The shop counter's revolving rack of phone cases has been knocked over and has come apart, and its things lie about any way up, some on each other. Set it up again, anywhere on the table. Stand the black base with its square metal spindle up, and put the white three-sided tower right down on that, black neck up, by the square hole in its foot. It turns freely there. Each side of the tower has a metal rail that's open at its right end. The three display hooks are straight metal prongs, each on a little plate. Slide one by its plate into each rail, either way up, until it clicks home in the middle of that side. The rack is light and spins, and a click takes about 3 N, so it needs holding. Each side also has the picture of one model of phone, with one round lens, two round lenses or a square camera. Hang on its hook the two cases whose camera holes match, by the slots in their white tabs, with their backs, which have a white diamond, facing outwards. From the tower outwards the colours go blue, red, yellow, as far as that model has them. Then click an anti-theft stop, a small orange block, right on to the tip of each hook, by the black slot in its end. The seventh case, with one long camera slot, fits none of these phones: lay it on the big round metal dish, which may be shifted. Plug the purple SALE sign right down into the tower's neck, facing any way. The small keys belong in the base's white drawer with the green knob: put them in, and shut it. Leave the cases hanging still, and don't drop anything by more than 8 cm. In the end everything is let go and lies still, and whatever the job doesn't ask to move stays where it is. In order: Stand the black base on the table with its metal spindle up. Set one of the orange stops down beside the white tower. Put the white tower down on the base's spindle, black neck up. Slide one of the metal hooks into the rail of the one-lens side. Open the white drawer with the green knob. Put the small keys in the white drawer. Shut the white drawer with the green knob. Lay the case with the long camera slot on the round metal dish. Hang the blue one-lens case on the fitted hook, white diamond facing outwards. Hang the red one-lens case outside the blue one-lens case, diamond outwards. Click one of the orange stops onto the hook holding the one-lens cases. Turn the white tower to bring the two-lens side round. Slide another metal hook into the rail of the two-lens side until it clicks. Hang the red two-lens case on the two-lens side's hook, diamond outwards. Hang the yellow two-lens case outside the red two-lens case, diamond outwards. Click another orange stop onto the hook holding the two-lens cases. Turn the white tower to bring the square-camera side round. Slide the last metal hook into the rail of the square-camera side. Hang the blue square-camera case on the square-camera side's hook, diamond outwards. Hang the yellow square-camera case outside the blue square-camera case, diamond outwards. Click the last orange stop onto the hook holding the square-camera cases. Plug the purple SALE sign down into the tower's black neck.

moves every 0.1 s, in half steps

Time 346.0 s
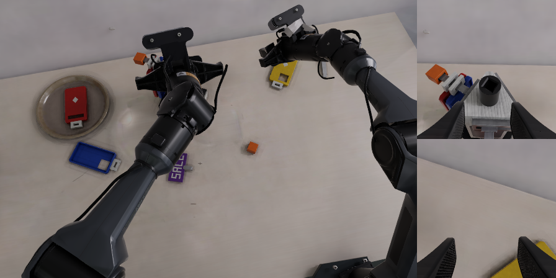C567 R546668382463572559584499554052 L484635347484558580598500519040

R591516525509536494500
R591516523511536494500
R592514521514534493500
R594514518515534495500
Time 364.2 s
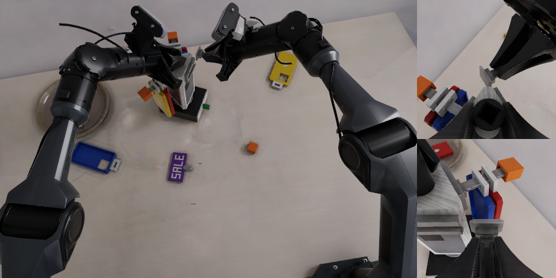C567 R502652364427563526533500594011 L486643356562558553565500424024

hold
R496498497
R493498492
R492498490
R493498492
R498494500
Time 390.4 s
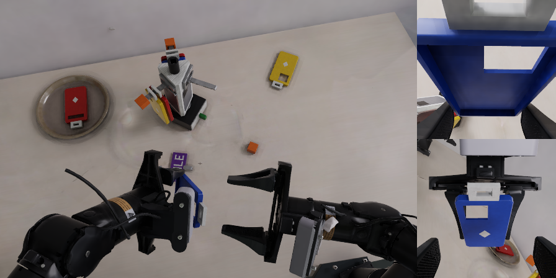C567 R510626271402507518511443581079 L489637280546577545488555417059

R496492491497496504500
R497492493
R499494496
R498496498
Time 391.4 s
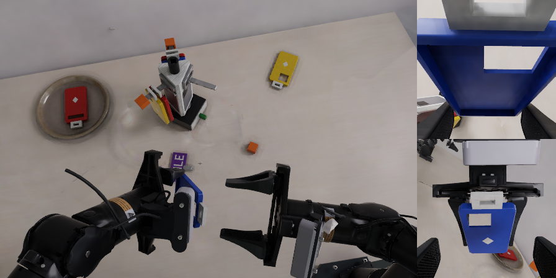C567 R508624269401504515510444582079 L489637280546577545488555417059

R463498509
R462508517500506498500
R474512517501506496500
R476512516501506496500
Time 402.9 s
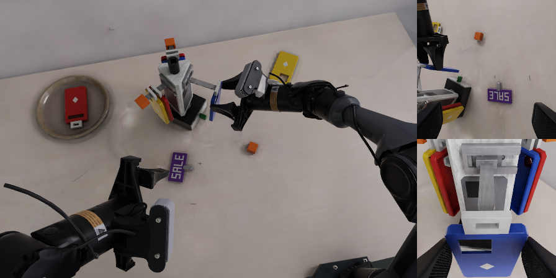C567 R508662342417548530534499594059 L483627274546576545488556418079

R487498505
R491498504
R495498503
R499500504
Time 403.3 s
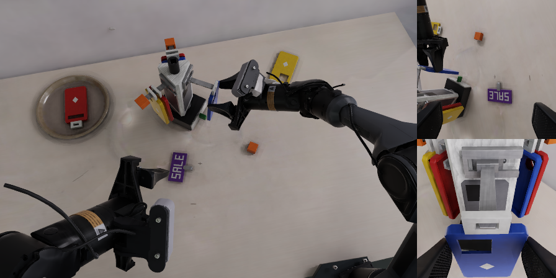C567 R507662342417548530534499594059 L483627274546576545488556418079

hold
hold
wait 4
R489500504
R476498507
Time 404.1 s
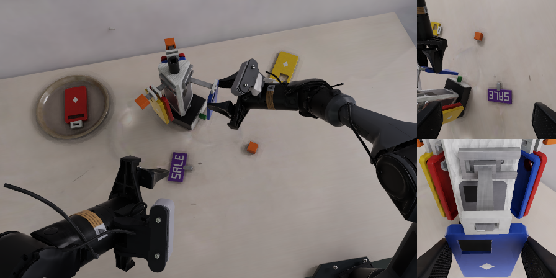C567 R506662343417548530534499594059 L483627274546576545488556418079

R469498510
R472498508
R476500505
R487500503
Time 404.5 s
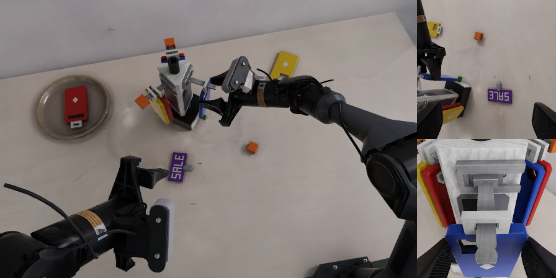C567 R502662345417548530534499594059 L483627274546576545488556418079

R487500503
R487500503
R483500505
R483500505
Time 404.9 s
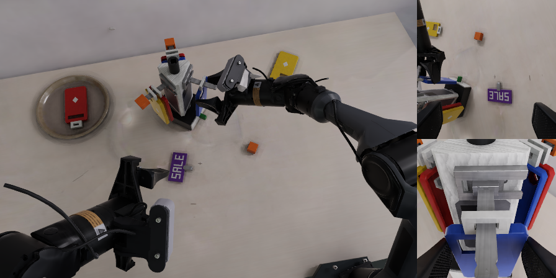C567 R499662345417548530534499594059 L483627274546576545488556418079

R487498503
R494500501
hold
hold
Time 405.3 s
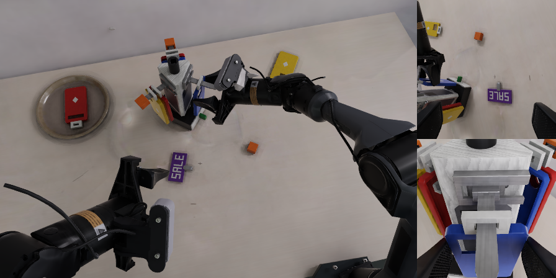C567 R498662346417548530534499594059 L483627274546576545488556418079

hold
R498500500500500500522 L500500508498494498476
R498500500500500500522 L500500518497490495476
R513492497500500500518 L500498531496482491488
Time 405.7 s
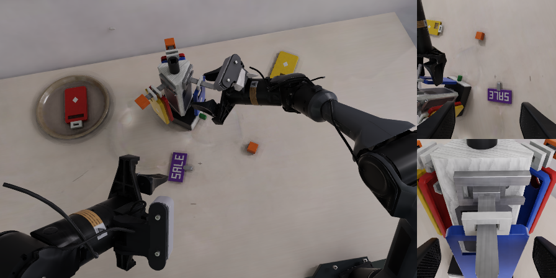C567 R498662346417548530534499594079 L483627275546576545491555417057

R526486493 L499500543496476489500
R542478484 L500500557495468485500
R553470480 L498498567494462480500
R565468475504500499500 L497498575493458476500
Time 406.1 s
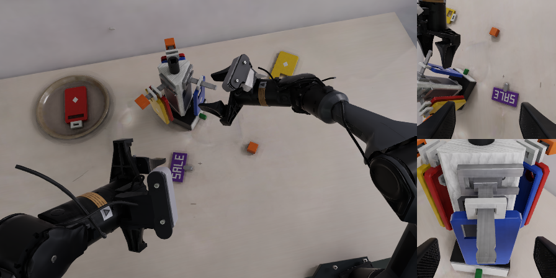C567 R504660344418549531535499594080 L483626283544574551511552415057

R572470468509500494500 L496498577493458474500
R572484470522500484500 L496500579493458474500
R569496473529500477500 L496500579495458473500
R561510480535500470500 L495502581495458473500
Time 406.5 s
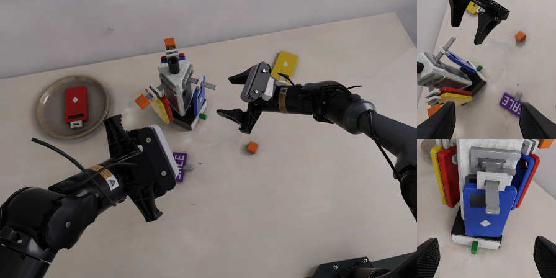C567 R514658339423552535533486593080 L482626295541570558537545419057

R558518487538502467500 L493502582495458473500
R554520497538502465500 L493502582496458471500
R553520501536500463500 L493502582496458469500
R551520502533500460500 L493504582496460469500
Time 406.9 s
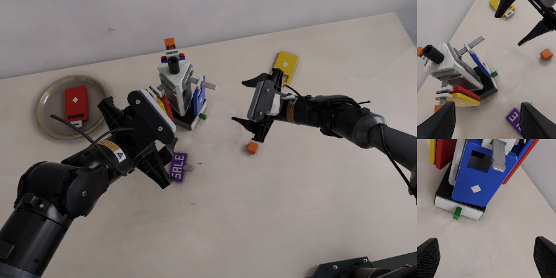C567 R523662338434559547527460588080 L481627308538566565562534429057

R548520504531498459500 L491506584496460469500
R548522506529498459500 L490508586499462467500
R546522505527496459500 L490510588499462467500
R547520508525494456500 L491512590501462467500
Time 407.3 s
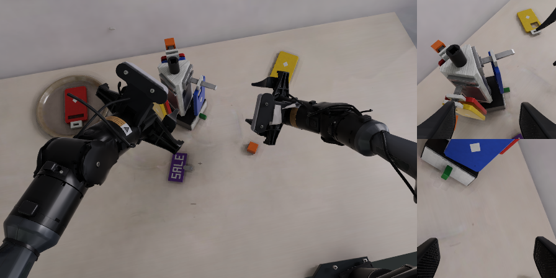C567 R530666340447565555512442580080 L480629321534562571581520444057

R547518510523494456500 L491514592499462465500
R532510505516496471500 L493510564501476476500
R529510506514496472500 L495514564502480480500
R531512508512494470500 L499520571503480478500
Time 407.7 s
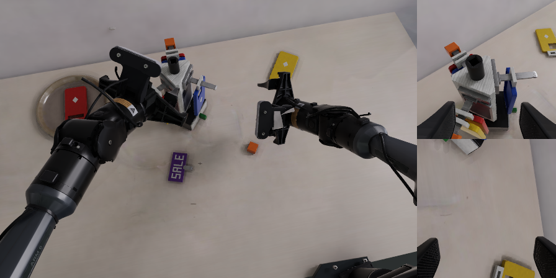C567 R535668341458568560498433574080 L479632332531558575590508457057

R527510506512496474500 L501516566502480480500
R531512510511494468500 L507524563503486484500
R534516513512490460500 L513530564502492490500
R539518518511490455500 L518530563505496497500
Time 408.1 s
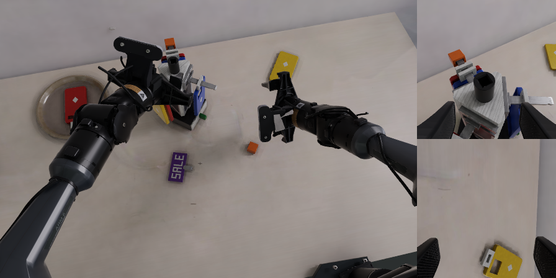C567 R540669343468570563482430569080 L480636342529556578593500464057

R538518522512488451500 L521534557
R540518525509488449500 L520532551
R537518526507486448500 L520528549
R535518528503486447500 L516518532
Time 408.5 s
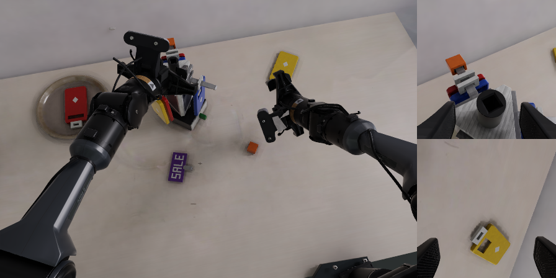C567 R544671347481572567460432562080 L482642350528556578594500466057

R533518527500488449500 L513508517
R531516529498488451500 L511502506
R530516531498486451500 L509498504
R526516534496484452500 L509498504
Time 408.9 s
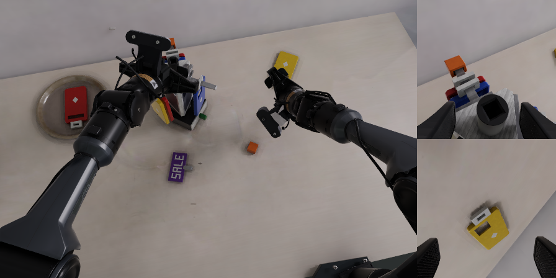C567 R549674354498575567435449556080 L482643352528556578594499466057

R523516535496484452500 L509498504
R519518539494484452500 L508500502
R516518540491484453500 L504500501
R512518541489484455500
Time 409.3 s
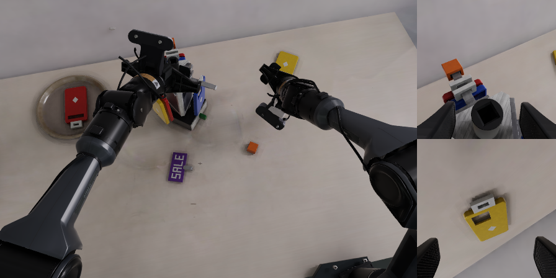C567 R551676361512575565419469550080 L484642352529554579594500466057

R509518537488484461500
R506516528488488467500
R504516521489490475500
R503514517492492480500
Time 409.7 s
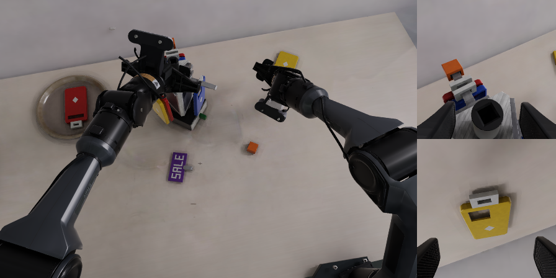C567 R551679367520575563412487545080 L484643352529554579594500466057

R501514515493492484500
R501512513493494486500
R501510513493494486500
R501510513493494486500
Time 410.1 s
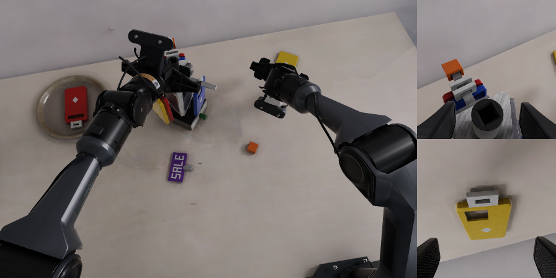C567 R551680370524575561409495542080 L484643352529554579594500466057

R500510510494494489500
R501508504495498493500
R502506500
R502504498
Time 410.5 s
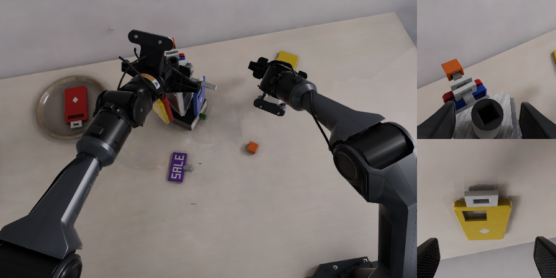C567 R551681371525576560409498540080 L483643352529555579594500466057

R502504498
R503504496
R503504496
R503502496
hold
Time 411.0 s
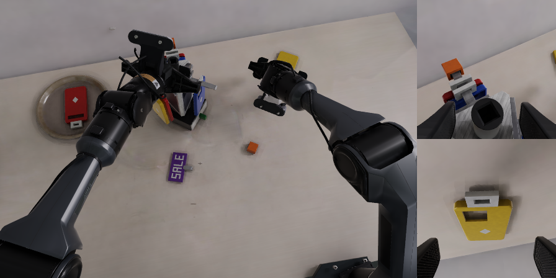C567 R551681371526576560409499540080 L483643352529555579594500466057

hold
hold
R507514508500498498500
R515526517
R516532524
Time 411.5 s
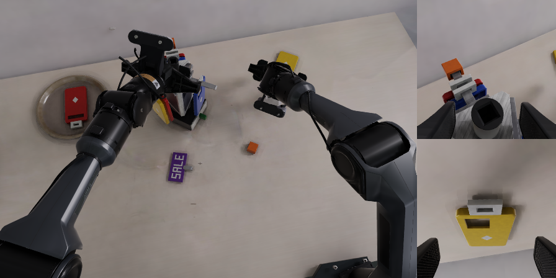C567 R551684371527576559409501540080 L483643352529555579594500466057

R515528528
R511514527
R507508526
R505506526504496503500
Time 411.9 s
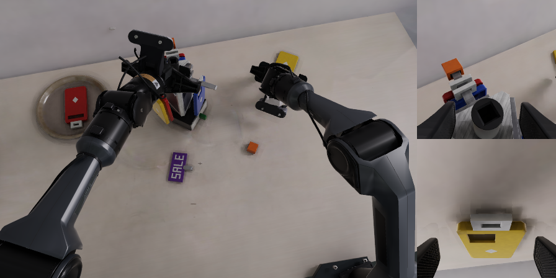C567 R553689373527577558409502541080 L483643352529555579594500466057

R505508526
R504504521
R502504519
R502504519
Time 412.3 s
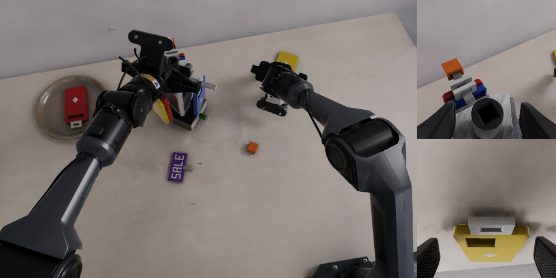C567 R554690375527577558408502540080 L483643352529555579594500466057

R504508521
R504508519
R503504517
R501500513
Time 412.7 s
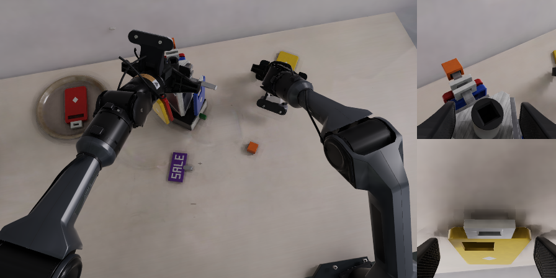C567 R554691376527576559408502540080 L483643352529555579594500466057

R502500511
R502500509
R502500509
R501500506
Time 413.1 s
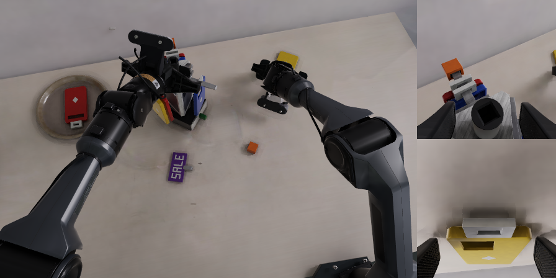C567 R555691377526576559408501539080 L483643352529555579594500466057

R499500504
hold
hold
hold
R500500500500500498460 L500500500500500500460
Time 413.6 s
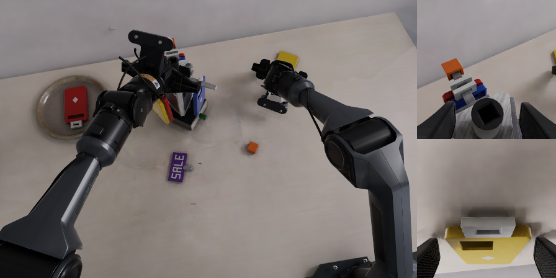C567 R555691377526576560408500539073 L483643352529555579594500466049

R500500500500500498460 L502500500500500500460
R500500500500500500460 L500500500500500500460
R500500500500500500460 L500500500498500498477
R500500500500500498460 L500500500498500498477
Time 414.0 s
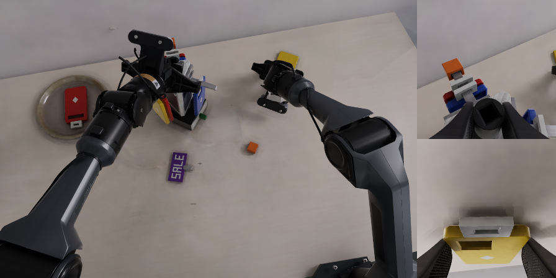C567 R554691378525576560408500539059 L483643352529555579594500466024

R500500500500500498460 L502500500500500500477
R502486498
R501472496500500502490
R501450496
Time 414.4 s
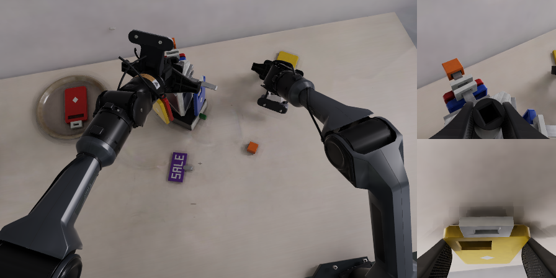C567 R554691378525576560408500538059 L484643352529555579594500466024

R498430498
R499410494499504506490
R498398489500506510490
R498420491500504510490
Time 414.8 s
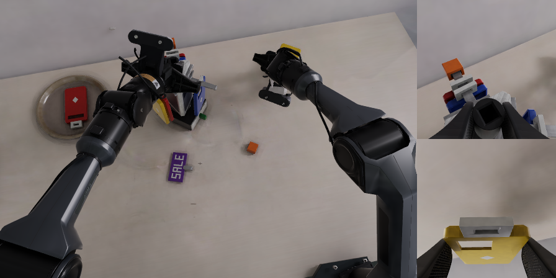C567 R554681377524578559408498539059 L483643352529555579594500466024

R488436481498508520490
R480446469493514531490
R474454460490518541490
R468458457489518545490
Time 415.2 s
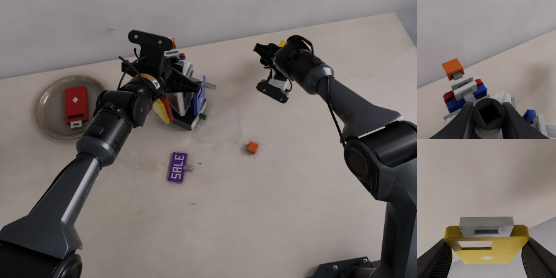C567 R550672373514583555413484546059 L483643352529555579594500466024

R467470454486518546490
R465478454484520546490
R465480454484520546490
R465480454485520544490
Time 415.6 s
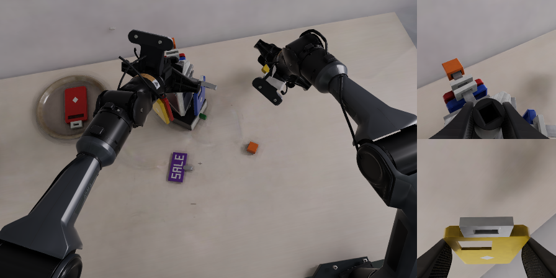C567 R545670366498589547424469557059 L483643352529555579594500466024

R465482454485522544490
R463482453484522546490
R465482454482522545490
R464480458482524545490
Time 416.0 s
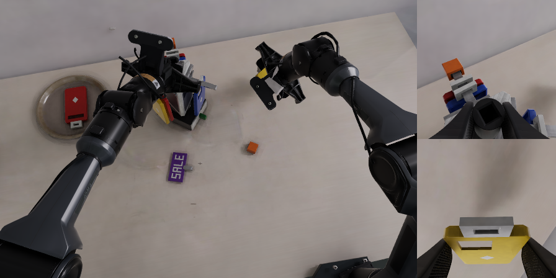C567 R540670359483591538440460570059 L483643352529555579594500466024

R465478460483524543490
R466478458483524543490
R468480457481524543490
R470480459481524543490
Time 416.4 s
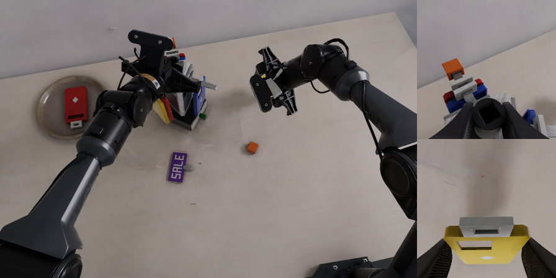C567 R535669351468590530459458581059 L483643352529555579594500466024

R471478461481526541490
R473476462481526541490
R475476464479526541490
R474476466479526541490
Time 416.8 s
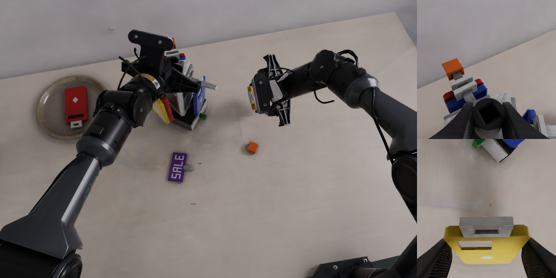C567 R532669345453585524481464591059 L483643352529555579594500466024

R476474468479526541490
R476474466480526539490
R477472471480528539490
R479472473480528539490
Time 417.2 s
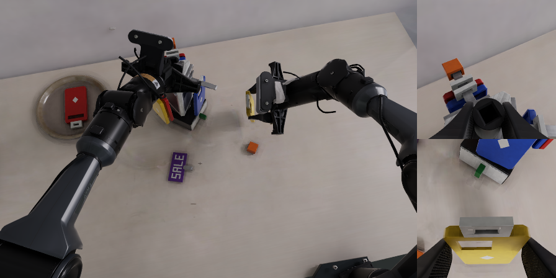C567 R528668339441578521501475597059 L483643352529555579594500466024

R478472479480530539490
R479472483480530537490
R473472490480530537490
R468472495481530535490
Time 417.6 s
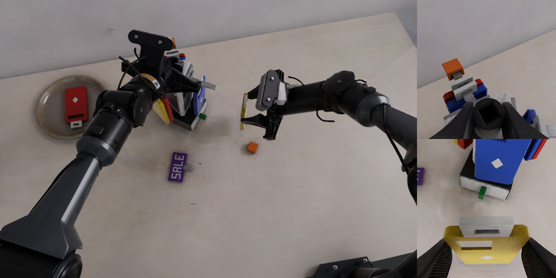C567 R526667336432570522519487597059 L483643352529555579594500466024

R456474505484526527490
R450476512490520520490
R450480514493514515490
R461484510496508511490
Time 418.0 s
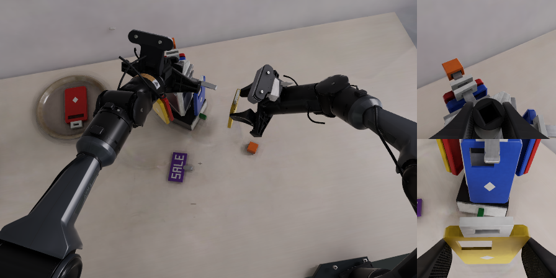C567 R519665338427563526532498595059 L483643352529555579594500466024

R469488510498504508490
R471488510
R471490510
R474490509
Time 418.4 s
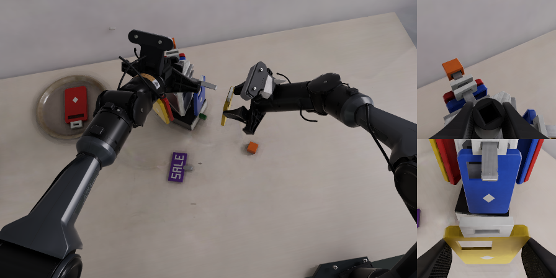C567 R515664339426562526532498595059 L483643352529555579594500466024

R476490507
R476490507
R476490507
R481490504
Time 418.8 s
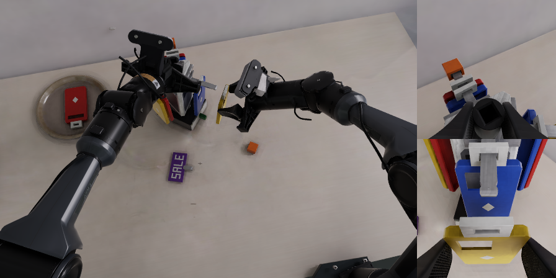C567 R513664340426562527533499594059 L483643352529555579594500466024

R487492501
R492494500
R494494501
R494492501
R494492501
R494494501
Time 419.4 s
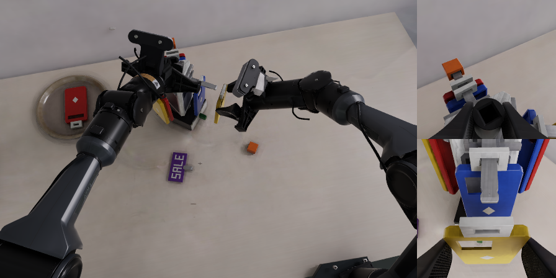C567 R512664340426562527533499594059 L483643352529555579594500466024

R496494499
R498496500
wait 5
R495496503
R491496506498498502490
R486494509
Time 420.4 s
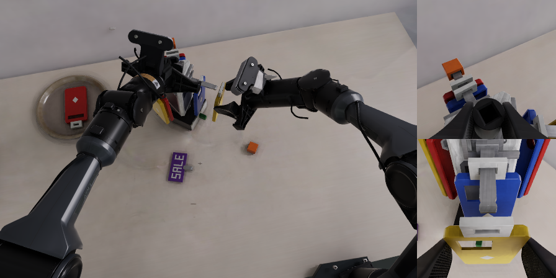C567 R510662342425560528534499594059 L483643352529555579594500466024

R491500504
R495508495
R498510491498494500490
R498510491
R498510491
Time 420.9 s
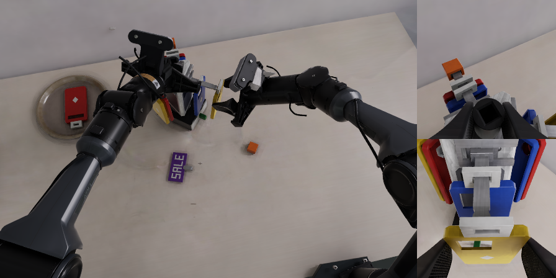C567 R510662342425560528534499594059 L483643352529555579594500466024

R497510493
R499508494
R499504496
hold
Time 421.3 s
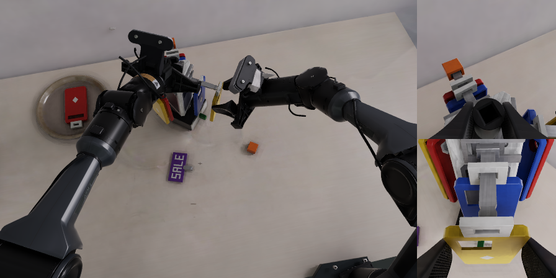C567 R509663341425560526532500595059 L483643352529555579594500466024

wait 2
R502502500
R502502502500502498490
R500500502
R497500504
R496500507
